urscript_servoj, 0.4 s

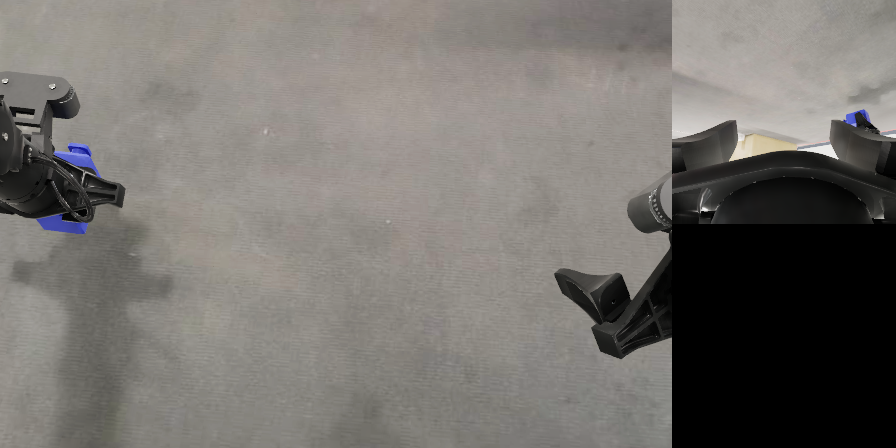R joints 0 64 -54 34 54 -53, 275 -201 257, 52 43 -74, -65 76 -2, 86. L joints 1 109 -70 -2 43 7, 403 299 69, 27 -2 -96, 9 100 1, 45. Camera 1 1 803, 47 2 -88, 4 -100 0
servoj([0.0069, 1.1103, -0.9493, 0.5901, 0.9423, -0.9244]) # right
rq_move(0) # right
servoj([0.0123, 1.9030, -1.2286, -0.0387, 0.7502, 0.1303]) # left
rq_move(120) # left

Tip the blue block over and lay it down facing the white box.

servoj([0.0088, 1.1218, -0.9442, 0.5950, 0.9489, -0.9163]) # right
servoj([0.0205, 1.9387, -1.1739, -0.0486, 0.7239, 0.1421]) # left
rq_move(255) # left
